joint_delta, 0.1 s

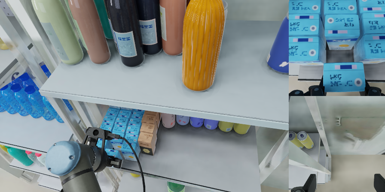R joints -74 -54 -112 -77 83 14, 377 -347 418, 48 -2 -88, -1 -100 2, 88. L joints -49 -58 -162 -33 76 39, 319 291 64, 40 -1 -92, -1 -100 0, 50. Camera 72 10 757, 61 26 -75, 25 -96 -12

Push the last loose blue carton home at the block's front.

L494485504513502494460
